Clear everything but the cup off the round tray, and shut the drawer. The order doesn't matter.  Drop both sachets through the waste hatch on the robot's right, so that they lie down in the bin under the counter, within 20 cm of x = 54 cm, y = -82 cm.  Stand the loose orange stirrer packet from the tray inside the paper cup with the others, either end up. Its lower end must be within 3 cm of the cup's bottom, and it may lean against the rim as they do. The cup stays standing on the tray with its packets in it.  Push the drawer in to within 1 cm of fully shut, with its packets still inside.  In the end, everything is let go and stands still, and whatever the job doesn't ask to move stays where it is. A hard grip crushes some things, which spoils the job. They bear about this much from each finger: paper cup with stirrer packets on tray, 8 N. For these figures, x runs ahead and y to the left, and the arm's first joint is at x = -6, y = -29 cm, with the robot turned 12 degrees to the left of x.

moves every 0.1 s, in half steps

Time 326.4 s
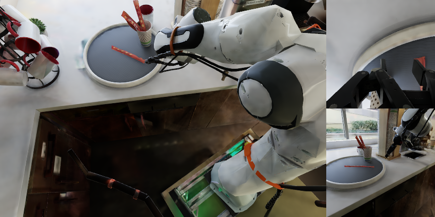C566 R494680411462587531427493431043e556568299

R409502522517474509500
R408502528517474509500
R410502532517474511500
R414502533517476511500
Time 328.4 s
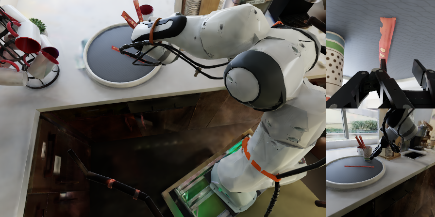C566 R463679413443577528455499411043e552575311

R502504522
R502504518
R499504514
R499502508
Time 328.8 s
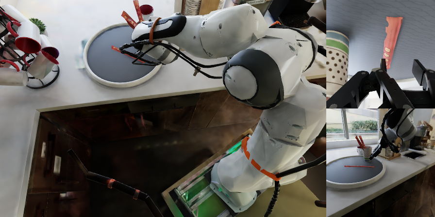C566 R463680415443577530454500411043e552576312

hold
hold
hold
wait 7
R506528501
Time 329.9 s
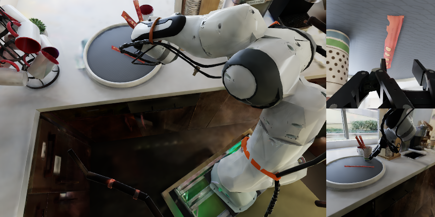C566 R462680416443576530454500411043e552577313

R510552503500498500500
R512568505500496500500
R510560505
R504556506
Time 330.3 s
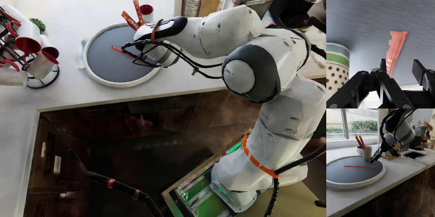C566 R465688416443577529455500411043e553579317

R498544504
R492538505
R491534507
R493528507
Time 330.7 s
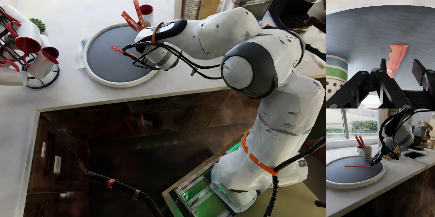C566 R465693415443577529455500411043e553582320

R493524509
R493522509
R493518509
R495516506
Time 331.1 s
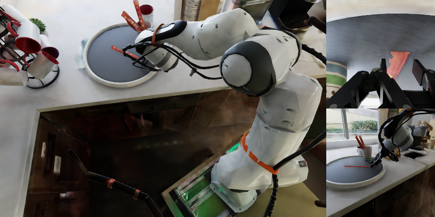C566 R465696415443577529455500410043e554584322

R494516504
R496514502
R496510502
R496508502
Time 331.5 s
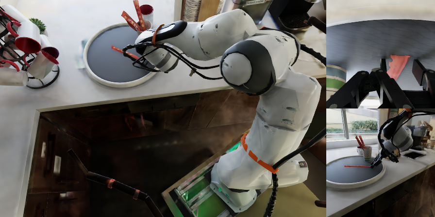C566 R465697415443577529455500411043e554584323

R496506502
R496504502500500500468
R496504502500500500468
R496504502500500500471
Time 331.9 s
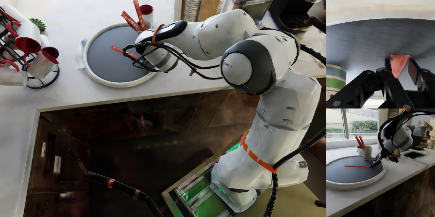C566 R465697415442577529455500411028e554585323

R498506502500500500480
R498506502500500500487
R498506502500500500487
R498506502500500500487
R500506500
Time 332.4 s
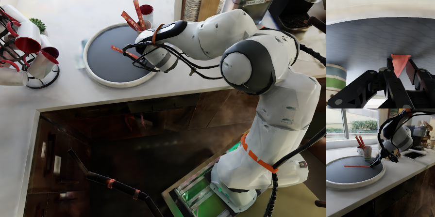C566 R464697416442576529455500411025e554585324

R500506500
R500506500
R500506498
R500506498
R502506498
R502506498
R502506498
R502506498
R502506498
R502506498
R502506498
R502506498
R502506498
R502506498
R502506498
R502506498
R502486498502498498490
R502464498504496498490
R502442500513488491490
R504420500523482486490
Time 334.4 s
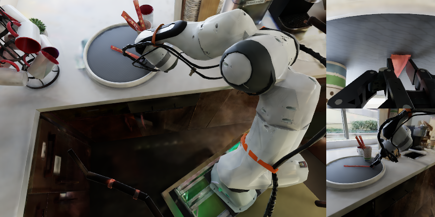C566 R464696416442576530458503409025e554584323

R508402499532476479490
R514392495538474475490
R521392490542472470490
R527394486541470466490
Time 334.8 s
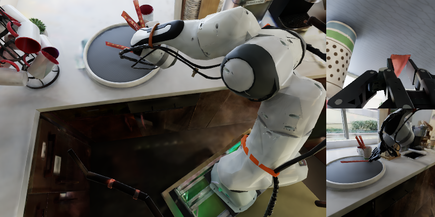C566 R463684418445576536471524407025e552580317

R533394483541470464490
R537394485539472465490
R539394485539472465490
R539394485537472465490
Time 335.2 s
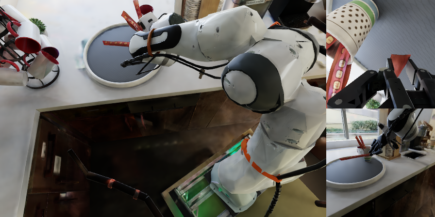C566 R464672419451576544492546412025e551574309

R539396485537472465490
R539396485535474463490
R541398485533474463490
R541398483531476463490
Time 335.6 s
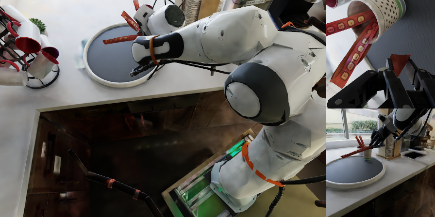C566 R466660421457574552516563424025e551570302

R541400483527478464490
R543402482527478462490
R543402486525480460490
R545402488525480460490
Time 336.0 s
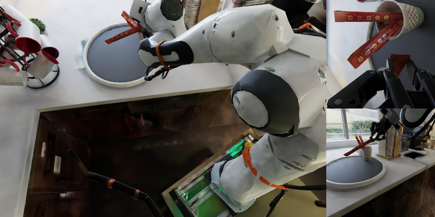C566 R469648421463572559539569440025e553567296

R544402494523482460490
R542400498523482460490
R541400505525482458490
R539402509524480456490
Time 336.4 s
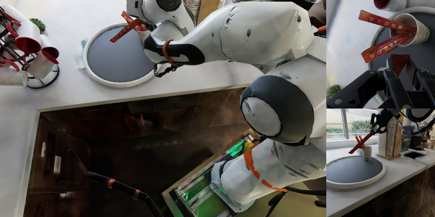C566 R471636422469570564560567455025e555565292

R539404513524482454490
R537404515524482454490
R536404519524482452490
R536404521524482452490
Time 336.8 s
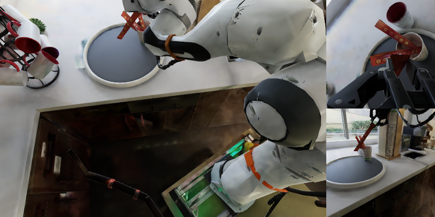C566 R472625425475568569579556473025e556564290

R534404525522484452490
R534406527522484452490
R531408532522486450490
R529410534522486450490
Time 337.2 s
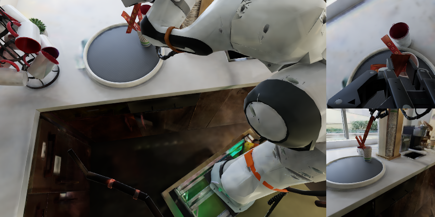C566 R473615429482565574592537490025e556564290

R523412540522486450490
R518416545520486450490
R512420551518490452490
R509422555516492456490
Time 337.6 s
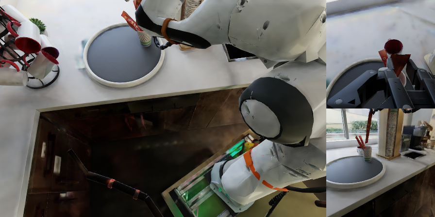C566 R473606434489561578599514503025e554565292

R510438543512498471490
R515454531509502483490
R520466518505506492490
R523470510503508494490
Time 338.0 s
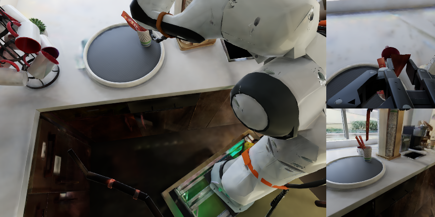C566 R471603438491560580600505508025e552567295

R525470506504510496490
R524470504504510498490
R520474500502508500490
R514484497502508502490
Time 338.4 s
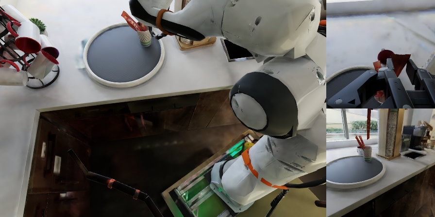C566 R473600440494559580600503505025e552567296

R510492495
R507498493
R505500494
R503500494
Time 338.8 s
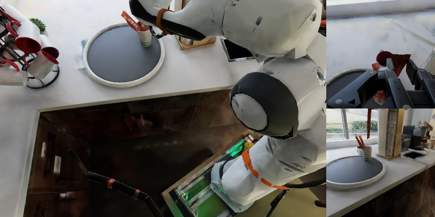C566 R474599440495558581600504503025e552567295

R503502494
R503502494
R503504494
R504504496
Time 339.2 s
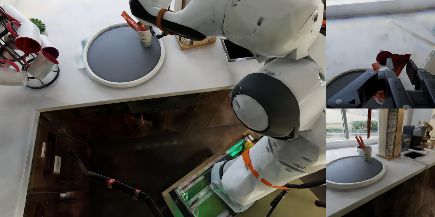C566 R474599439495559581600504503025e552567295

R502504498
hold
hold
hold
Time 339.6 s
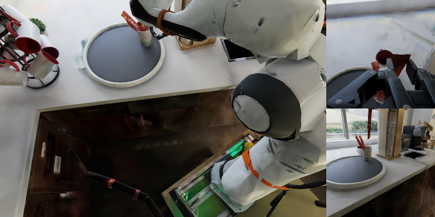C566 R475599439496559581600504503025e552567295

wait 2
R498528502
R498558504498500502490
R496562504
R495576508
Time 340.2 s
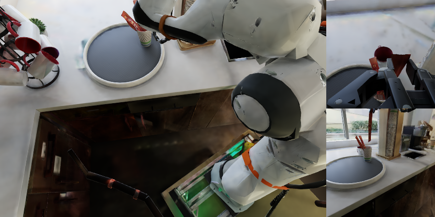C566 R476606438497560580600503502025e552567295

R491582513
R487574513
R485582515
R483586515
